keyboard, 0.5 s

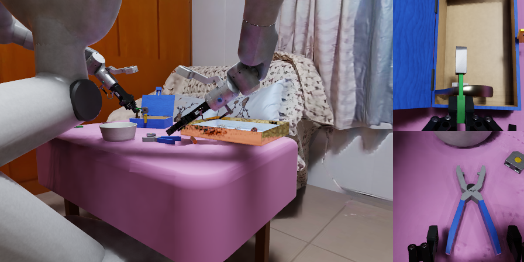R -65 136 814, -77 58 24, 30 0 96, 68. L -267 110 1169, 65 76 2, -24 23 -94, 7. Camera 180, 0 17 98, 100 1 0

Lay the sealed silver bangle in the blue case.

L> d28 f4 s5 i2 j2 x7
